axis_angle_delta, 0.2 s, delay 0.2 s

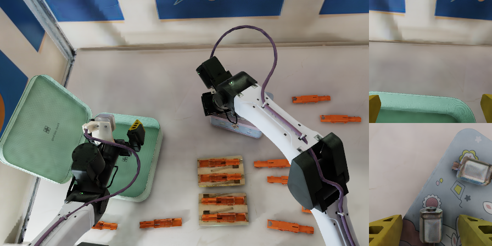R 465 -2 88, 41 10 -91, 25 -97 1, 49. L 362 271 166, 97 -12 -22, -9 -99 11, 93. Camera 11 7 856, 45 11 -89, 5 -99 -10

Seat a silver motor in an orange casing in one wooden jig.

right position: -0.3 -0.2 0.9; rotation: 0.83 -0.40 0.40 0.3; gripper: 4.9
left position: 0.0 0.0 0.0
